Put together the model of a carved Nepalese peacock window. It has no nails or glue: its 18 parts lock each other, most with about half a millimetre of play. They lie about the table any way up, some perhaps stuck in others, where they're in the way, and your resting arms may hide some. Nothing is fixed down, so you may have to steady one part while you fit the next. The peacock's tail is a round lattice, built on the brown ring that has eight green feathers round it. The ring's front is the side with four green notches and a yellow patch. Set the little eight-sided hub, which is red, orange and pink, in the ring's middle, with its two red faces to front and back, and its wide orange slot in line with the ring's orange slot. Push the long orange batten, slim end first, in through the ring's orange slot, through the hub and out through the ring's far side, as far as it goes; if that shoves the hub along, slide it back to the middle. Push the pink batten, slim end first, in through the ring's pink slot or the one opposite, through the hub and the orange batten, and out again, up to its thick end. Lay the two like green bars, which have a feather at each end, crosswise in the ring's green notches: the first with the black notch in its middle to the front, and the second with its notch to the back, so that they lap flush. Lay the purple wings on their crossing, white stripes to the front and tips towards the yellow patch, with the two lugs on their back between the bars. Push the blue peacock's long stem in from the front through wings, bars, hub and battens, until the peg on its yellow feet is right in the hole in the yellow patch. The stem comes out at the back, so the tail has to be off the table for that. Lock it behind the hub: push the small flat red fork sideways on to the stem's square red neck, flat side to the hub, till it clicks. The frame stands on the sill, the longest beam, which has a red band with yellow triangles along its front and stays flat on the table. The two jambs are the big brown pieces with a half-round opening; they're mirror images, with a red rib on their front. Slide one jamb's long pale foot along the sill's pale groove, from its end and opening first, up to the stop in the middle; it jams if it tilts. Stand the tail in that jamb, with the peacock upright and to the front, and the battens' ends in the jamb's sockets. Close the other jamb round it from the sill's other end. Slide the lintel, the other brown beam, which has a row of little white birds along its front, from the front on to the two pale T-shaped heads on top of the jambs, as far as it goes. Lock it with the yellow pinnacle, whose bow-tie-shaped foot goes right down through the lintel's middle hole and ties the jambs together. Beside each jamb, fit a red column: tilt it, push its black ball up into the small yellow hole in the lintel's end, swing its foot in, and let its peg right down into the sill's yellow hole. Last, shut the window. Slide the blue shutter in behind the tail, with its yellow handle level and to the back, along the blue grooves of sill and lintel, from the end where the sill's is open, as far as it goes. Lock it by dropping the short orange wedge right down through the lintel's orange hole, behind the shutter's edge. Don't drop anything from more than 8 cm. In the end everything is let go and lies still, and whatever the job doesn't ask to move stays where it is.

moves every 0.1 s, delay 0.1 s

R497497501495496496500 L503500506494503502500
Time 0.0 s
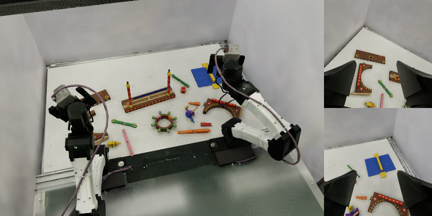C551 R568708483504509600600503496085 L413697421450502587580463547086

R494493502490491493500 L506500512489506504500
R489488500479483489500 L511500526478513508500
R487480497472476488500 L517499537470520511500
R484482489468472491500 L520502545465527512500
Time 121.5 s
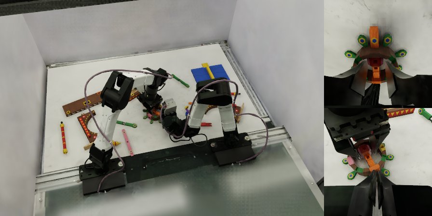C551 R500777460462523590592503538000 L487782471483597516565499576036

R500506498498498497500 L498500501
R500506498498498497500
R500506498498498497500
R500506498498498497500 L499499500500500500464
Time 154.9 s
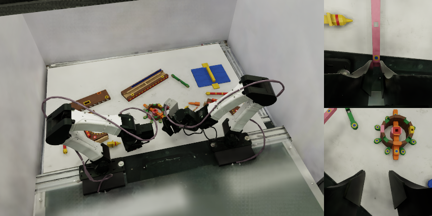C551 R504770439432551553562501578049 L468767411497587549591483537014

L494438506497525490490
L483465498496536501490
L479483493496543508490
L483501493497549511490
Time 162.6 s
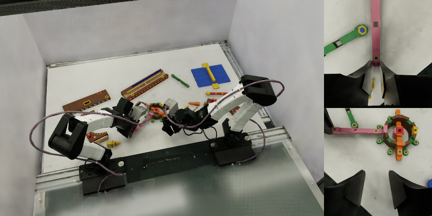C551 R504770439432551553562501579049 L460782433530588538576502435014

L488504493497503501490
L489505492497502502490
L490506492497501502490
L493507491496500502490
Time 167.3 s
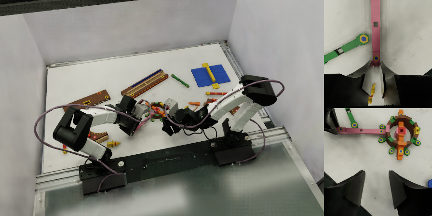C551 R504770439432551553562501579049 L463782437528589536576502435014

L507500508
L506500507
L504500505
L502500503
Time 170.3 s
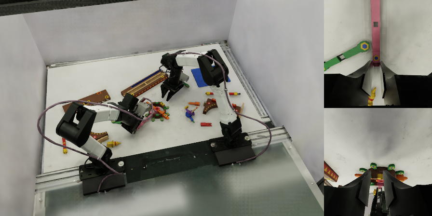C551 R504780488484598491575506434025 L465782439528589536576502435014

R502515481492502498500
R505510483493502498500
R507508484493502498500
R507507484493502497500
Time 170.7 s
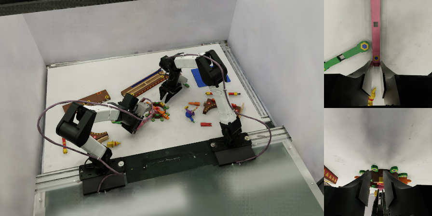C551 R502782487483598490574506433025 L465782439528589536576502435014

R507506484493502497500
R507504486493502497500
R506503488494501497500
R505501491496500498500
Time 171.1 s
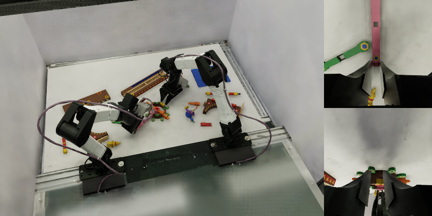C551 R503783485484598487573503432025 L465782439528589536576502435014

R504501494497500498500
R502501496
R501501498
hold
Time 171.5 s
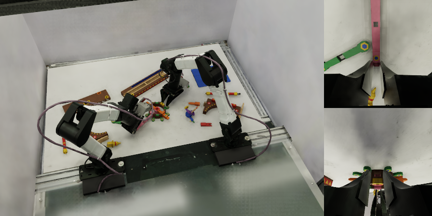C551 R504784483486598484573500432025 L465782439529589536576502435014

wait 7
R499499502
R497499499
R495498497
R495498497
R495498497
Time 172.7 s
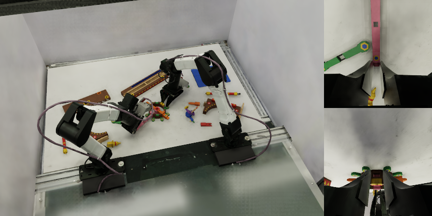C551 R504784482486598484573499432025 L465782439529589536576502435014

R495498498
R497498499
R498498500
R498498501
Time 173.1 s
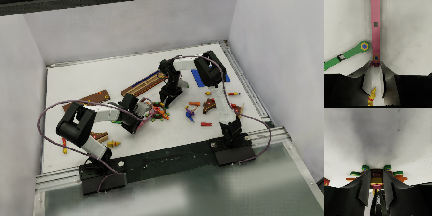C551 R503784481486598483573499432025 L465782439529589536576502435014

R499498501
R499498501
R499498501
R499498501
R499498501
R499499501
R499498501
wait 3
L501500502500501500500
L502500504
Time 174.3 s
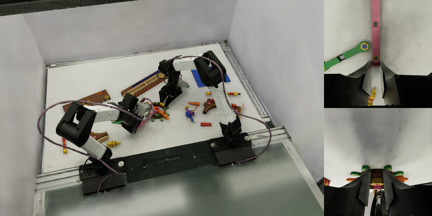C551 R502784481486598484573499432025 L465782439529589536576502435014

L503500506500502500500
L504500507
L504500508500503500500
L503500508
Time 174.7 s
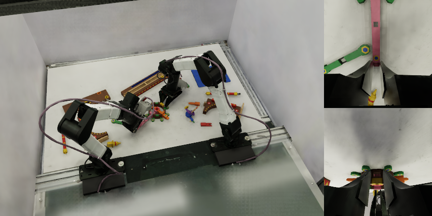C551 R502784481486598484573499432025 L466782441529589536575502434014

L504500508
L504500507
L503500505
L501500503
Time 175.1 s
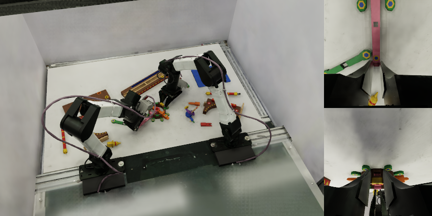C551 R502784481486598484573500432025 L467782443529589535574502433014

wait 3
L503500504
L506500507
L508500509
L507500507
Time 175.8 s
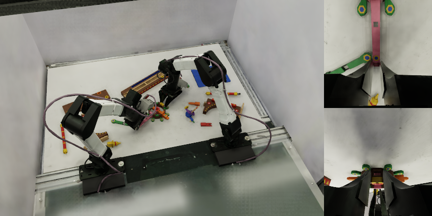C551 R502783481486598484573500432025 L468782445529589535574502433014

L507500506
L506500506
L507500506500499500500
L508500506
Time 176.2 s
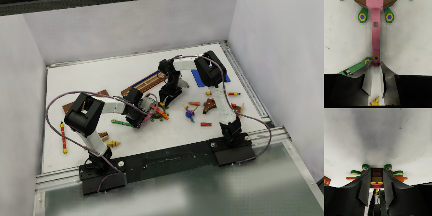C551 R502783481486598484573500432025 L470782447530589535574502433014

L506500504
L504500502
hold
hold
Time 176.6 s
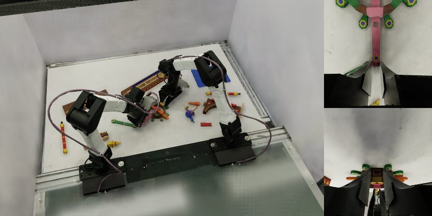C551 R502783481486598484573500432025 L471782449530589535573502432014

hold
hold
hold
hold
hold
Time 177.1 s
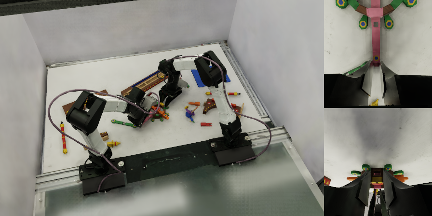C551 R502783481486598484573500432025 L472782448530589535574502433014

hold
L502500503
L504500506501501500500
L506500508
L507500508
